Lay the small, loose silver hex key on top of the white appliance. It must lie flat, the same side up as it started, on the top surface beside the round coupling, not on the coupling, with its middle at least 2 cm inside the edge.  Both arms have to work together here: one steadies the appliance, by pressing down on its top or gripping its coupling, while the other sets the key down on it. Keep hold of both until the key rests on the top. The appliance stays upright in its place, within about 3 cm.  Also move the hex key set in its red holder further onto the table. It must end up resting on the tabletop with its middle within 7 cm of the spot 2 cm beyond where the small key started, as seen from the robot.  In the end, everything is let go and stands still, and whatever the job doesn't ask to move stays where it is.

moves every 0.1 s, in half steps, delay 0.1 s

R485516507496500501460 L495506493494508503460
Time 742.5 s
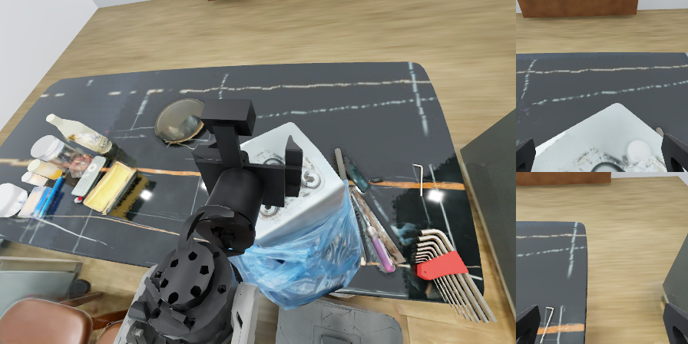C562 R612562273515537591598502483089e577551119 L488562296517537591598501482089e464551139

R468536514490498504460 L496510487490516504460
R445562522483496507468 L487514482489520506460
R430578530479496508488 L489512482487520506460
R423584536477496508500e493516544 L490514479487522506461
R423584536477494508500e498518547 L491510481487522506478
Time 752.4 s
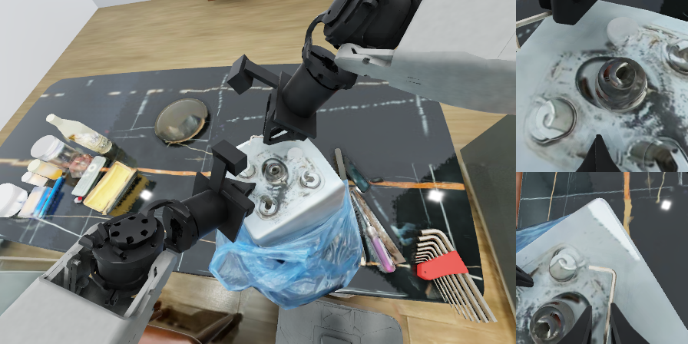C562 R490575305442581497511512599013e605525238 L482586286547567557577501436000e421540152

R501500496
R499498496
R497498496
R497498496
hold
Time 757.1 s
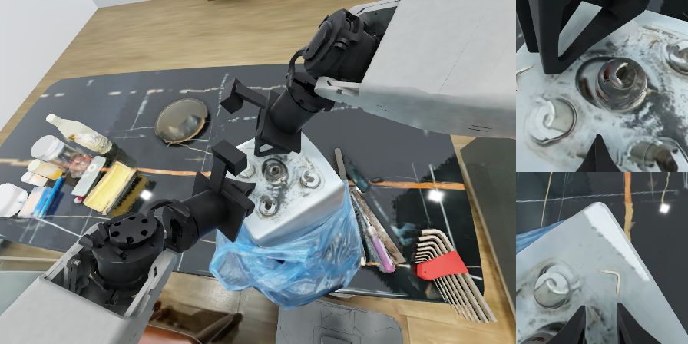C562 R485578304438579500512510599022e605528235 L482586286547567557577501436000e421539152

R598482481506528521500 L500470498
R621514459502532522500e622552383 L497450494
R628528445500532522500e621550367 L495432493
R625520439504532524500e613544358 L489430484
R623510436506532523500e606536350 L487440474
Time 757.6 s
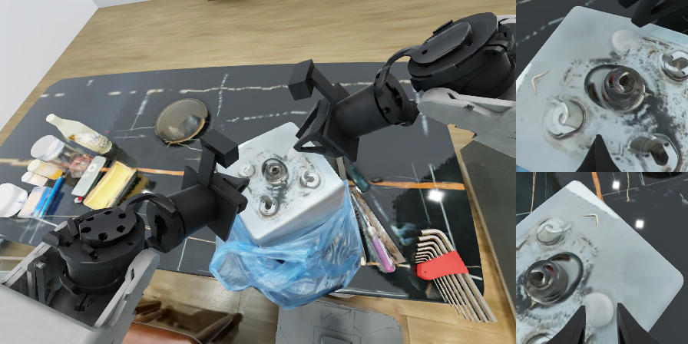C562 R508577301430568521534507594022e625535216 L479576285546568557577501436000e419537151

R620520422500534512500e593528348 L487454470e469468475
R620530410496538503500e583522345 L491460471e470468479
R614536399494538499500e574514345 L493474483
R609538392493536497500e568506344 L499484494
R610542387491536495500e564496343 L506490497
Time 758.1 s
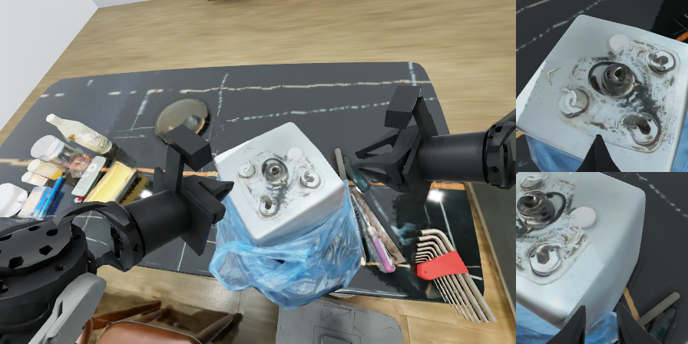C562 R530581288435564540557506582022e641539189 L476570280546568557577501436000e414532147

R610546383491538495500e560488343 L506488499
R614544385493538495500e558478344 L506488499
R613546381493538495500e556470344 L504490501e487490504
R614546376493540495500e552462345 L502494500e485490505
R612544377493540495500e547454350
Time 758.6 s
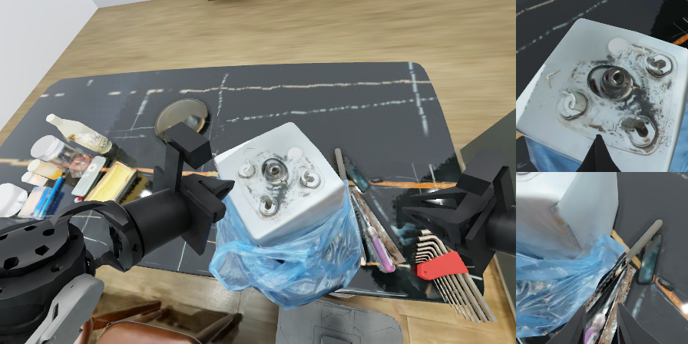C562 R550590271449568552575506566022e650537164 L476569281547568557577501436000e413532147

R586534400493530497500e537460384
R586534402493530497500e533456389
R562524424496522499500e524466419
R560524425496522499500e521464421
R535516447496514501500 Le485490507
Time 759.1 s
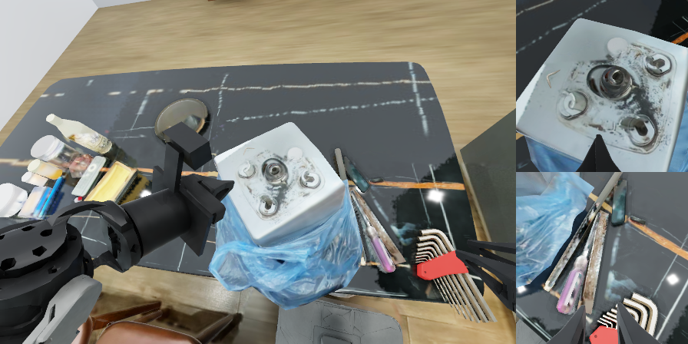C562 R567597255464571561588504548022e655531144 L476569280547568557577501436000e412531148

R537524445494518499500 Le483488507
R551530444496528499500
R542556440491528497500
R523584433484522499500
R503574459484518501500
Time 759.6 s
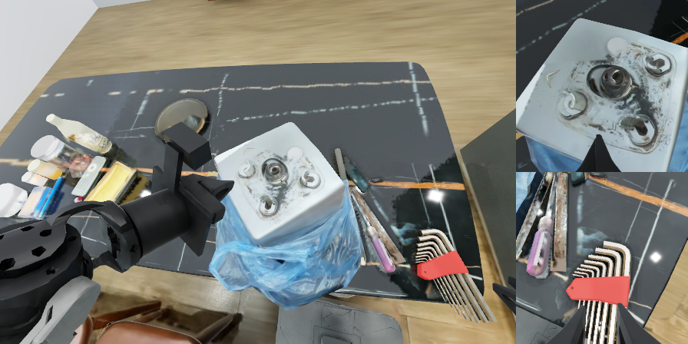C562 R579609242480576562596502528022e655528132 L476569280547568557577501436000e410530148

R491550481490514502500
R487518496496508503500 Le487490506
R490500504e484510491 Le487490506
R495492507
R494492503
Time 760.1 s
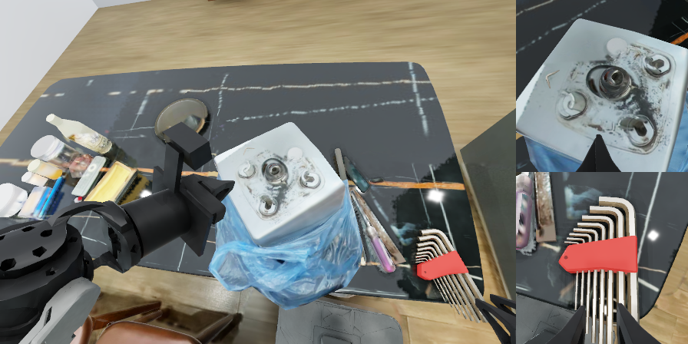C562 R579617239485579560598503521022e649532129 L476569280547568557577501436000e409529149

R494494501
R494494501
R496496501
R498496502
hold
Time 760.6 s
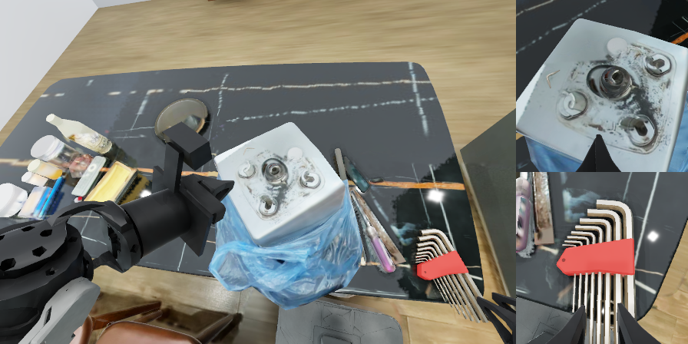C562 R578616239484578560598503521022e649532129 L476569280547568557577501436000e409529149

hold
hold
R499516504498500498540
R498532511495502495540
R499540518495504495540
R498536525497504494530
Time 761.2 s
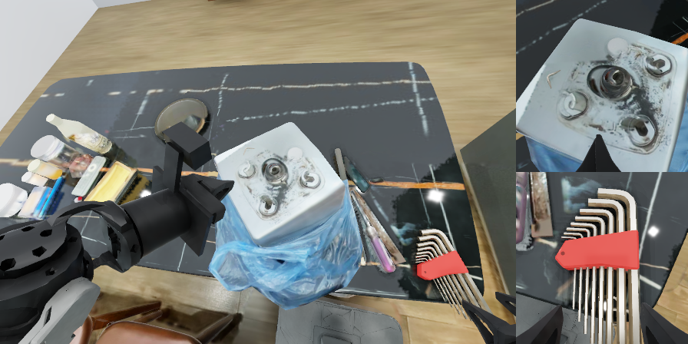C562 R578620239486580558598503521061e647533129 L476569280547568557577501436000e409529149

R500534522499502494518
R501532518499502496507
R500526512
R500520512
R502516510
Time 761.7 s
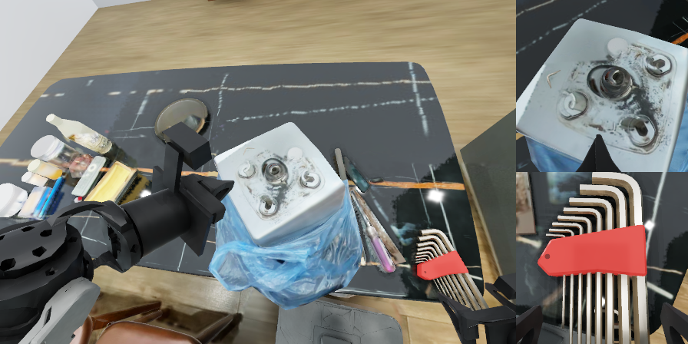C562 R578629241489582555598500519085e642538132 L476569280547568557577501436000e409529149

R502514510
R502512510
R500514510
R500512510
R500506510
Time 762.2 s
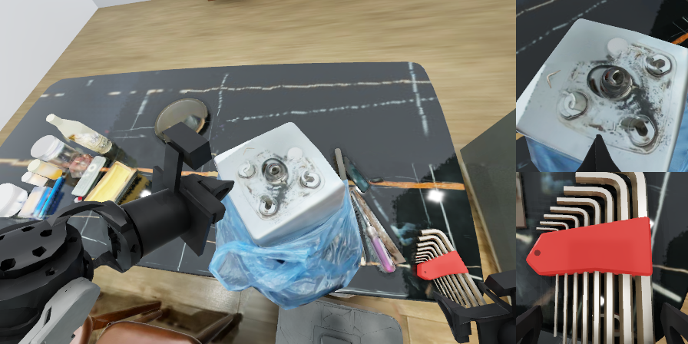C562 R578633241489583555598500519085e641539133 L476569280547568557577501436000e409529149

R500500510
R500498510
R499498508
R501498506
hold
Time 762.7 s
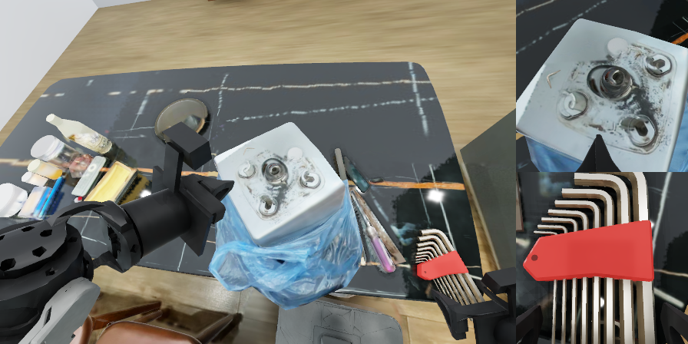C562 R578633242489582556598500519085e641540133 L476569280547568557577501436000e409529149

hold
hold
R500500500500500500460
R500500500500500500460
R500500500500500500460
R500500500500500500460
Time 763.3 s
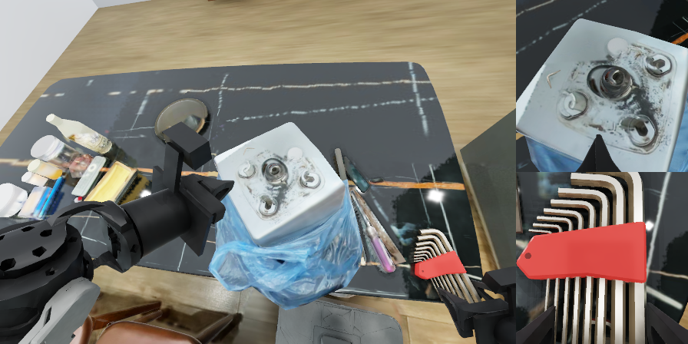C562 R578633243489582556598500519062e641540133 L476569280547568557577501436000e409529149

R500500500500500500460
R500500500500500500460
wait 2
R500472500
R500444502
R499442529
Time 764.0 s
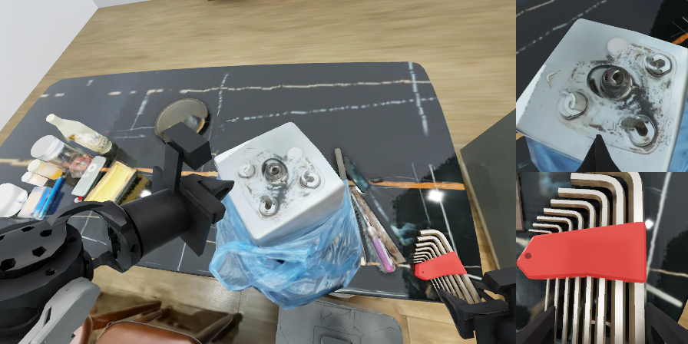C562 R577630242489583554598501519062e641540134 L476569280547568557577501436000e409529149

R507452564
R509470565
R506474580506502501490
R502486581
R503492585
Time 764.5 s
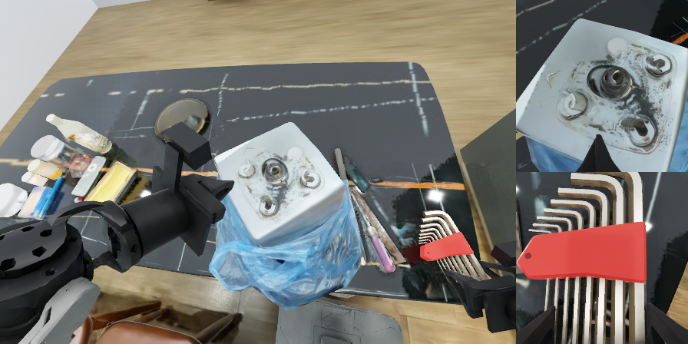C562 R579626254489584554598500520062e641541140 L476569280547568557577501436000e409529149

R503488562e479520530
R504484566e479518532
R502492569
R502494581
R499484563
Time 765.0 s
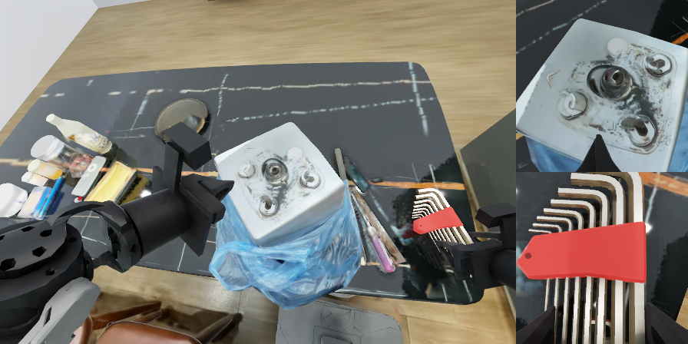C562 R581627268489584553598500520062e637546149 L476569280547568557577501436000e409529149

R504480570
R505490572
R505492584
R501484565
R502480569
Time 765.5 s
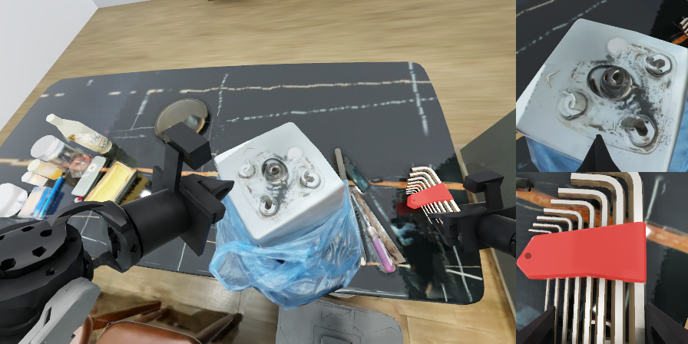C562 R583626283490583554598500519062e633548161 L476569280547568557577501436000e409529149

R503488573
R505490584
R504482566
R501484561
R499500551
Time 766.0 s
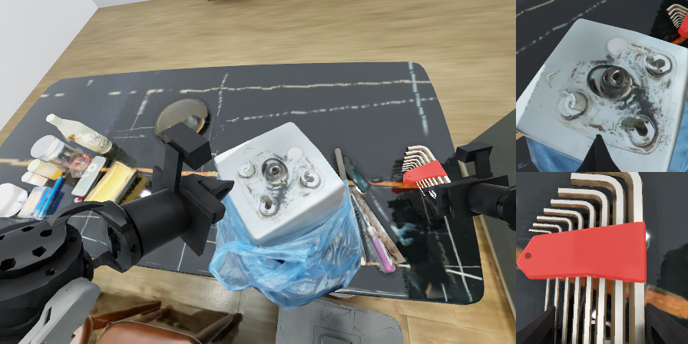C562 R584626295489583554598500519062e631550171 L476569280547568557577501436000e409529149

R503504550
R503494542
R498494533
R496502523
R497510515e499498516
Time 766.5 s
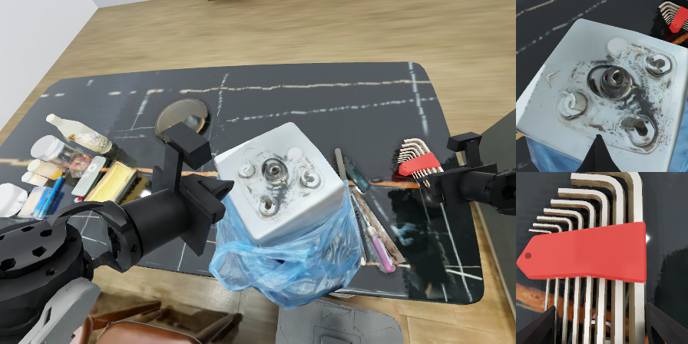C562 R585630302490583554598500519062e628550177 L476569280547568557577501436000e409529149

R496502511e504496511
R501494516
R505496515
R502502514
R502506510
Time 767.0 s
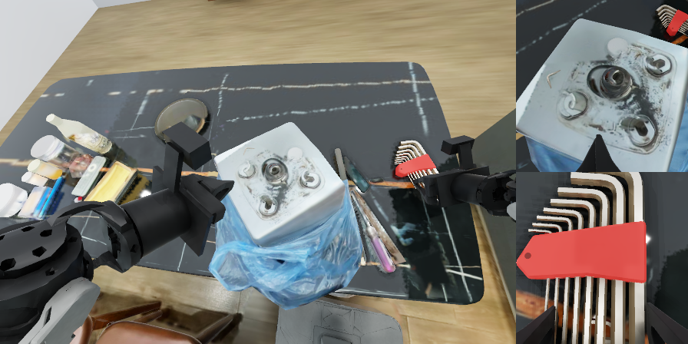C562 R584633303489583555598500519062e628550179 L476569280547568557577501436000e409529149

R499506506
R497502505
hold
hold
hold
R498500500500500500525
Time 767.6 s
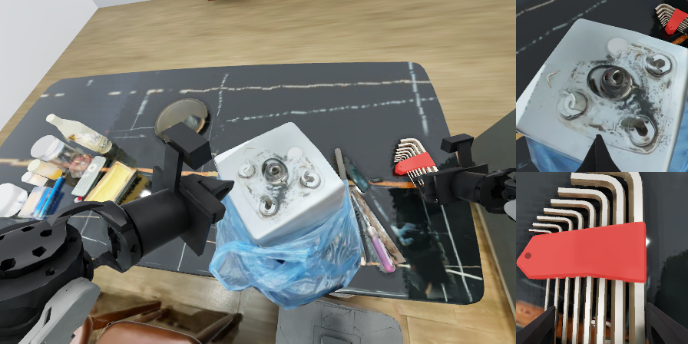C562 R584633304489582556598500519062e627550179 L476569280547568557577501436000e409529149

R500500500500500500525
R500500500500500500522
R500500500500500500505
hold
hold
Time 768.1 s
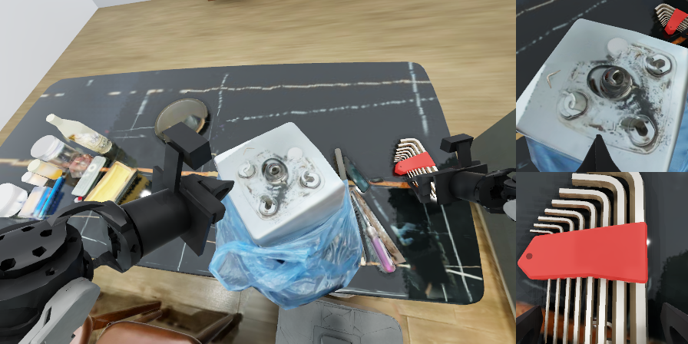C562 R584633304489582556598500519085e628550179 L476569280547568557577501436000e409529149

hold
R502468498
R501436496
R501410484
R515408467
R518410450
R514416439
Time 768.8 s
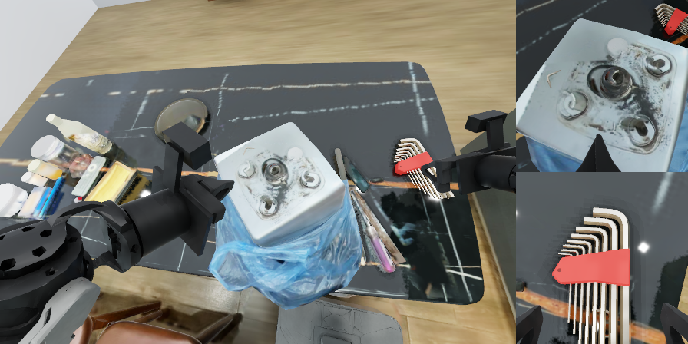C562 R585610302489581558598500518085e633548174 L476569280547568557577501436000e409529149

R505454457
R500492478e516492489
R503510491e509494503
R501504496
R509498503
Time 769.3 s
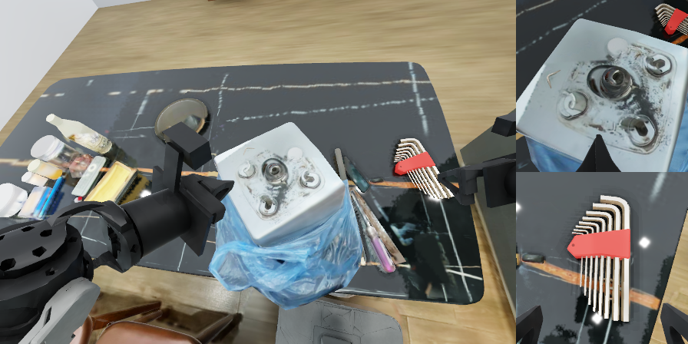C562 R583606295488582556598501520085e638546169 L476569280547568557577501436000e409529149

R511496504
R504500501
R500502498
hold
hold
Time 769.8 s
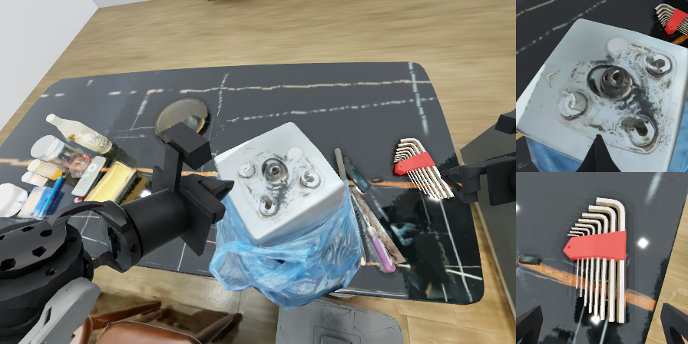C562 R585605296489582556598500519085e638546169 L476569280547568557577501436000e409529149

hold
hold
hold
hold
hold
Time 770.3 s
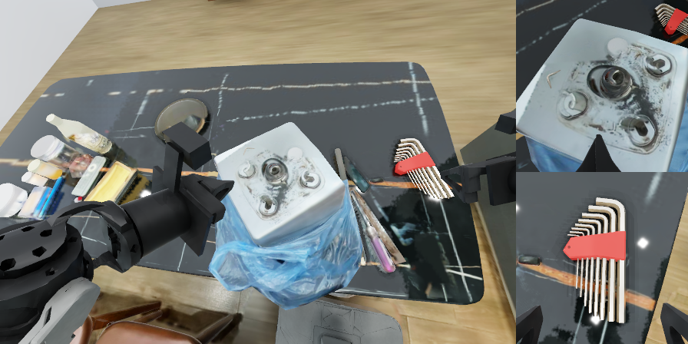C562 R585605296489582556598500519085e638546169 L476569280547568557577501436000e409529149

hold
hold
hold
hold
hold
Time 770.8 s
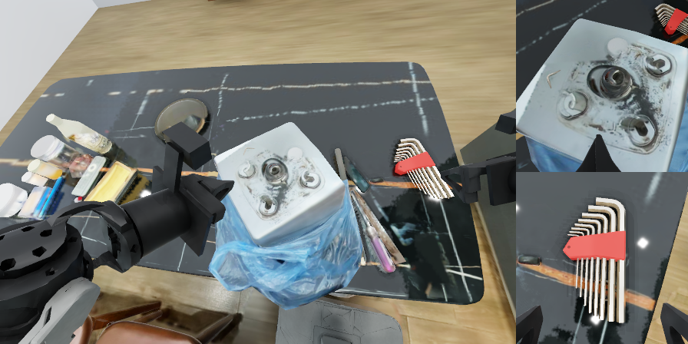C562 R585605296489582556598500519085e638546169 L476569280547568557577501436000e409529149

done
